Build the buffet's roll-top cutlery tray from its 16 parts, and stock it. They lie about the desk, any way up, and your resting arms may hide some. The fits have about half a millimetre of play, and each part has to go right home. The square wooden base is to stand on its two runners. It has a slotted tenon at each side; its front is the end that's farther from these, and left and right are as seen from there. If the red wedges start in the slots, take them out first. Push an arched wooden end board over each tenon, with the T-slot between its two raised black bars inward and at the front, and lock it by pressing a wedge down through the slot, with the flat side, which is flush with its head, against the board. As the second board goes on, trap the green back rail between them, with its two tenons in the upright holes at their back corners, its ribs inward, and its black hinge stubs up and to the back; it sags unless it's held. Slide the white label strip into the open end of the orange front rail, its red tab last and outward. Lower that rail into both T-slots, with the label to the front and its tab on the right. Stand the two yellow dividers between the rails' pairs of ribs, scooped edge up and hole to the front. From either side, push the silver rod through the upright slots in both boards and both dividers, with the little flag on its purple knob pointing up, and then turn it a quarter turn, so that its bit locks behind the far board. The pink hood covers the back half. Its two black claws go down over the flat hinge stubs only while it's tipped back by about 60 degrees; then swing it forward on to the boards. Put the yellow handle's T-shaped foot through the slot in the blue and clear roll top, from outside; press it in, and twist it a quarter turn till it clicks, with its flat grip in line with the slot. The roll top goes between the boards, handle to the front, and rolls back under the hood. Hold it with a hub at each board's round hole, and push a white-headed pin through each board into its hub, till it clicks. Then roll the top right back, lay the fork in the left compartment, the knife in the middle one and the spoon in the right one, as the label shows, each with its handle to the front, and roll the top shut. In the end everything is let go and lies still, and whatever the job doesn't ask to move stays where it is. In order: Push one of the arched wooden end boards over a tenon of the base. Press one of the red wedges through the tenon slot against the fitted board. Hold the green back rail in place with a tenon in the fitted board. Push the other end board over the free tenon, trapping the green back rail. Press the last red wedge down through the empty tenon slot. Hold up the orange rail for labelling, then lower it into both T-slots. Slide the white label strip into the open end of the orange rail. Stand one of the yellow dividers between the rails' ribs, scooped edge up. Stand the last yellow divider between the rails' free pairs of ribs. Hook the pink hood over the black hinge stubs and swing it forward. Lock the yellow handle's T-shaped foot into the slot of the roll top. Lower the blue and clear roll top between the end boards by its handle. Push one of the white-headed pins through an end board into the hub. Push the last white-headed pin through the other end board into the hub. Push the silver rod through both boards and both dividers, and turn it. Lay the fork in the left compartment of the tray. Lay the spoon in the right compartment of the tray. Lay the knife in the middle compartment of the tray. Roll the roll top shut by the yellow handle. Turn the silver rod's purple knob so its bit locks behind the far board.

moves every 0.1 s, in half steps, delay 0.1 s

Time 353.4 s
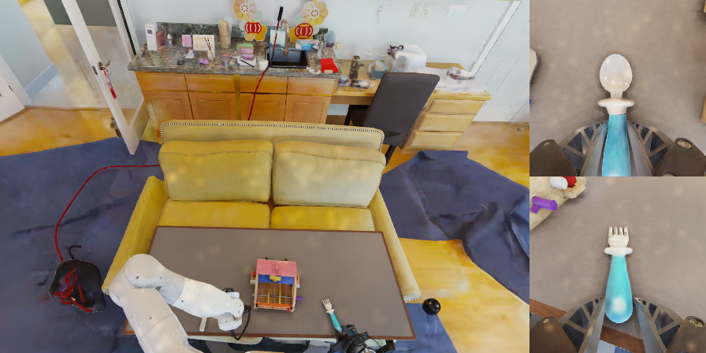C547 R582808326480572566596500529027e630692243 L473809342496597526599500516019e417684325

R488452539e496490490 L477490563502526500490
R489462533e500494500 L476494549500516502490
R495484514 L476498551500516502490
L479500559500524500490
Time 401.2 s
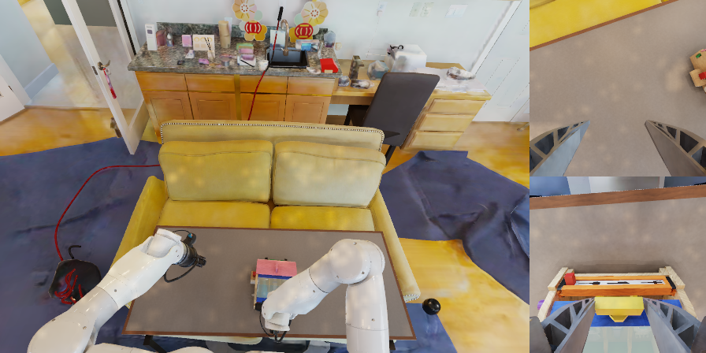C547 R516793344502594535400499507044e560661329 L436763376512594533594500465059e394675283

R504514492504500498500
R504516494506500500500
R504518492
R504512494502498498500
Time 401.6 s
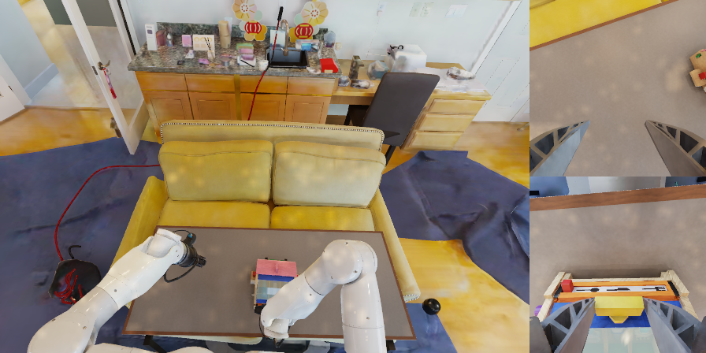C547 R516796343502592539400499508044e557663330 L436763376512594533594500465059e394675283

R504508494
R504508494
R504506494
R504506494
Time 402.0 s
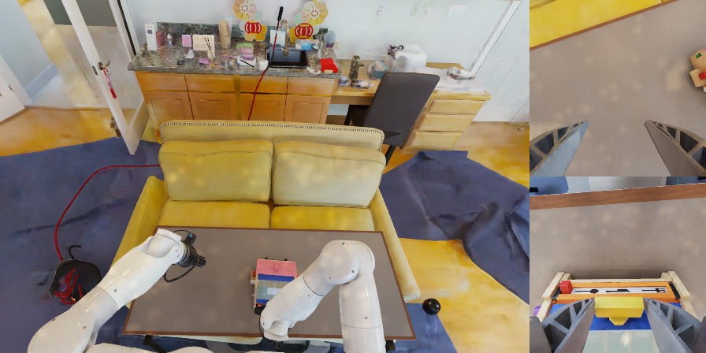C547 R516796343502592540400499507044e555664330 L436763376512594533594500465059e394675283

R504506494
R504506494
R504506494
R504506494
R504506494
R504506494
R504506494
R504506494
R504506494
R504506494
R504506494
R506506494
R508504494
R508504496
R510504496
R510504496
R508504496
R508504496
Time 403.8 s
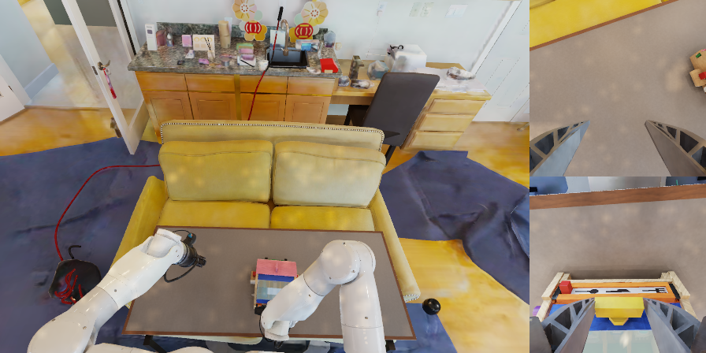C547 R516796343501592540400499507044e556664330 L436763376512594533594500465059e394675283

R510504496
R510504496
R508504496
R508504496
R510504496
R510504496
R508504496
R508504496
R510504496
R510504496
R508504496
R508504496
R508502498
R508500500
R508500500
R508500500
R508502500
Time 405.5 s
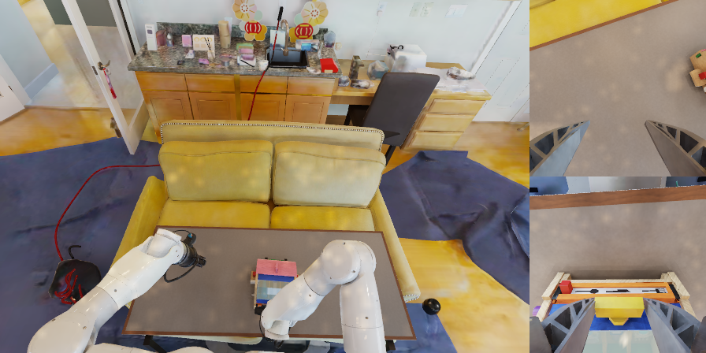C547 R516796343501592539400499506044e556664330 L436763376512594533594500465059e394675283

R508502500
R508502500
R508500500
R508500500
R506502500
R506502500
R506500500
R506500500
R506502500
R506502500
R506500500
R506500500
R506502500
R506502500
R506500500500500492500
R506500500499498484500
R506500500499498486500
R504500500
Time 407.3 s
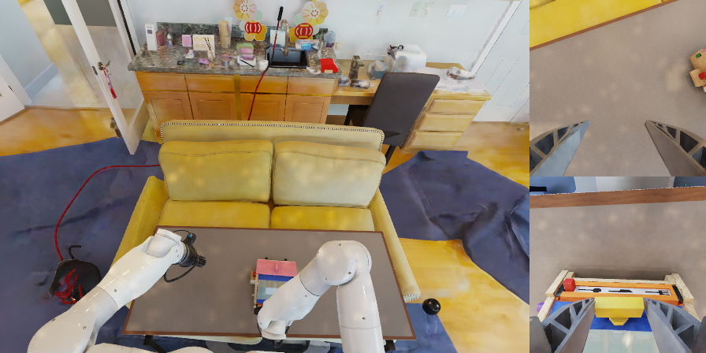C547 R517796343506592539400505505044e554663330 L436763376512594533594500465059e394675283

R504502500501504514500
R504502500501508530500
R506502500501506520500
R506502500
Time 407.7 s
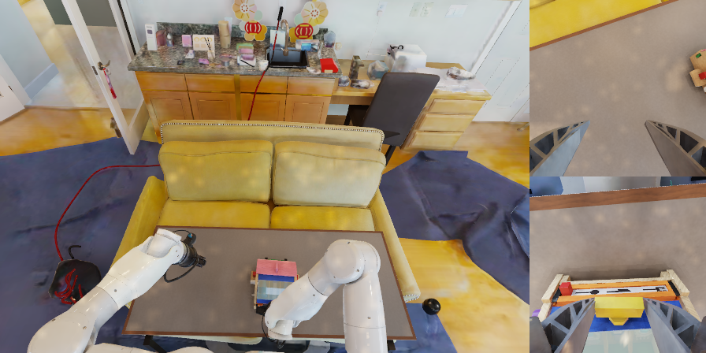C547 R517796343497592540401494508044e558664331 L436763376512594533594500465059e394675283

R506502500499498484500
R506500500499494468500
R506500500499496476500
R504500502500500492500
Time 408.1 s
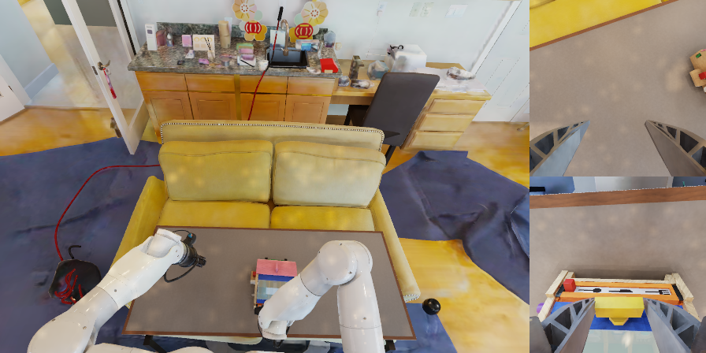C547 R517796343506592539400504505044e554663330 L436763376512594533594500465059e394675283

R504500500500502506500
R504500500501504512500
R504502500500502508500
R504502500
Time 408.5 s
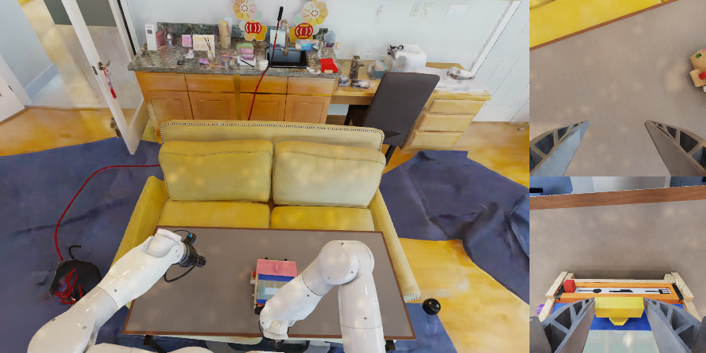C547 R517796343503592539400501507044e555663330 L436763376512594533594500465059e394675283

R504500500
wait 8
R500500500
R500500500500500500515
R500500500500500500515
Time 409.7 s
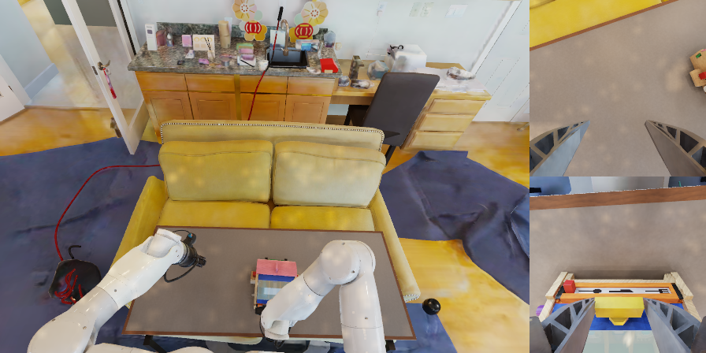C547 R517796343503592539400501507046e555663330 L436763376512594533594500465059e394675283

R496500500500500500510
R492498500
R490498502
R490498500
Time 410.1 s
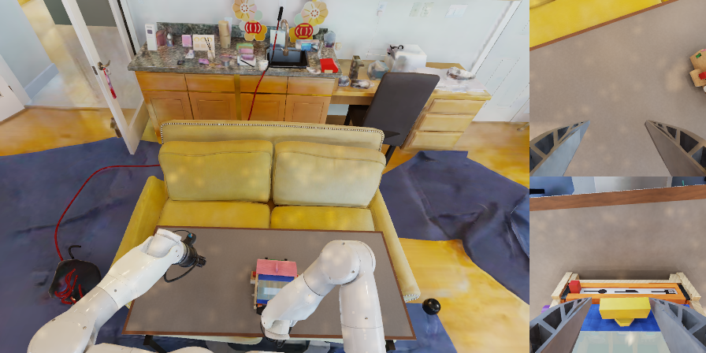C547 R519796343505592539400502507057e556663330 L436763376512594533594500465059e394675283

R490498500
R490486494
R488474491
R487454483
R487438477
R497428488496510508500
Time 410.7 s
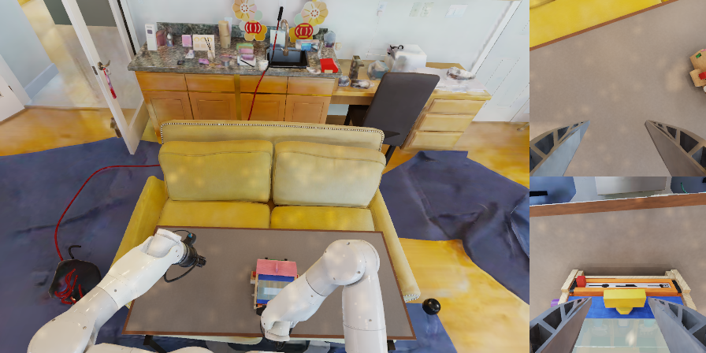C547 R519790340505592539400502508057e559659328 L436763376512594533594500465059e394675283

R508426504491520512500
R517422513489526515500
R519418515487528515500
R533426523487530515500
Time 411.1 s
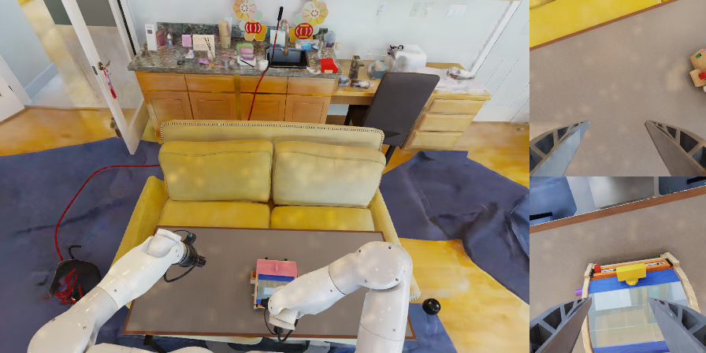C547 R523776339504595530403497524057e574650321 L436763376512594533594500465059e394675283

R545434530489530515500
R555454532489528513500
R558470533490526510500
R545482526492520508500
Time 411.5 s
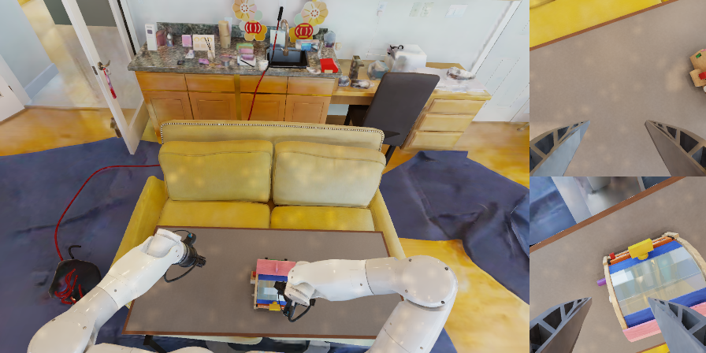C547 R534765344501598519410492544057e594648311 L436763376512594533594500465059e394675283

R545490526492520508500
R555494530490524510500
R547494528492520508500
R547496528492520508500
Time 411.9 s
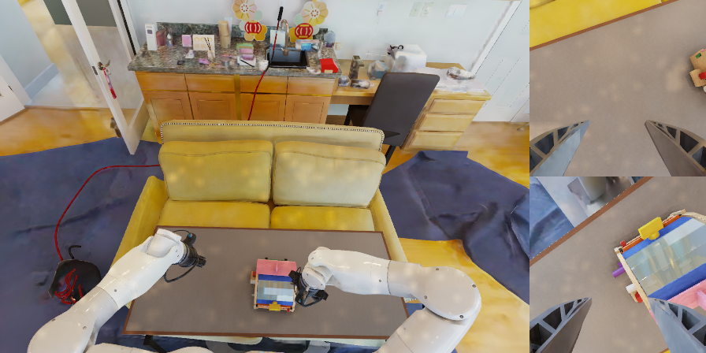C547 R545764348498599512419491558057e604651304 L436763376512594533594500465059e394675283

R555496530490524510500
R549496530494520508500
R547494530494520508500
R557494529490524508500
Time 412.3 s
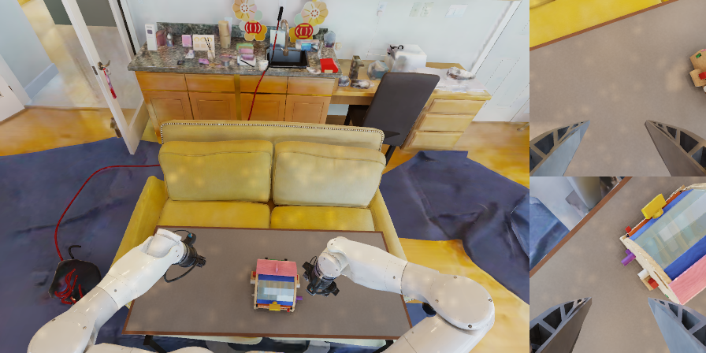C547 R555764352493600506429491570057e611655300 L436763376512594533594500465059e394675283

R549496530492520508500
R549496530492520508500
R557498529490524508500
R551498528492520508500
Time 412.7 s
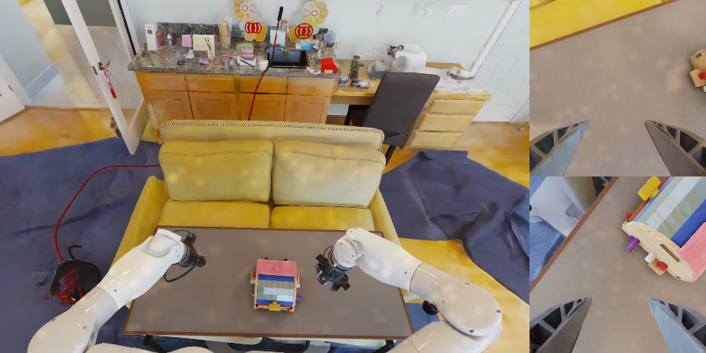C547 R566763356488599499441493580057e615658297 L436763376512594533594500465059e394675283

R549498526492520508500
R551498528492522508500
R551498528492520506500
R529498519496510504500
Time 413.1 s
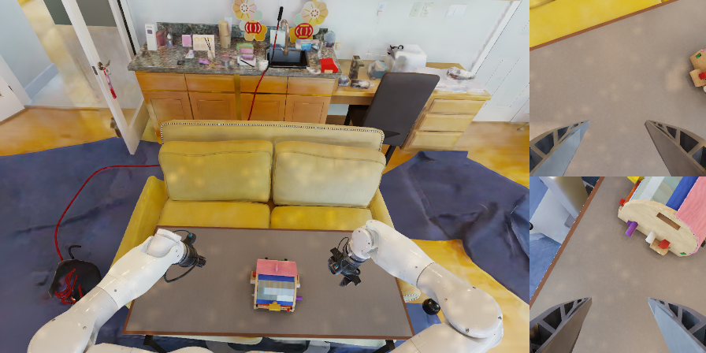C547 R577763361482598495454496589057e618661297 L436763376512594533594500465059e394675283

R523498517498508504500
R523498515496510504500
R525498517498510504500
R519498513498508502500
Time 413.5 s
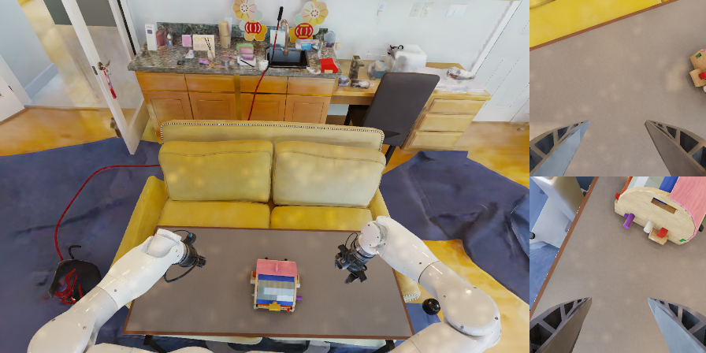C547 R582763363479597493460498592057e618663298 L436763376512594533594500465059e394675283

R517498511498506502500
R515498511498506502500
R513498511
R513498511500504502500
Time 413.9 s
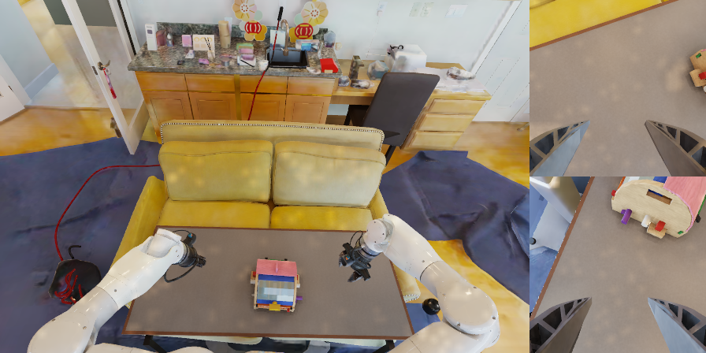C547 R586763364477597492465500594057e618664298 L436763376512594533594500465059e394675283

R511498512498504502500
R506498508
R500498508
R496498506
